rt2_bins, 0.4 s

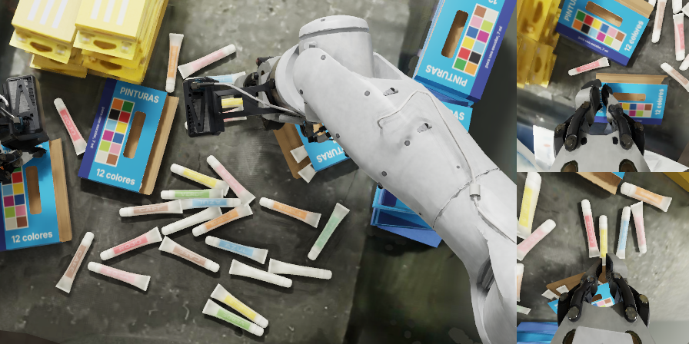R 496 48 15, 5 40 -92, 95 25 16, 5. L 392 314 32, 20 -54 -82, -94 -34 0, 0. Camera 234 4 1051, 16 2 -99, 13 -99 0

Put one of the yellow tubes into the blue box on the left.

0 108 146 158 123 122 130 248 128 128 128 128 128 128 255
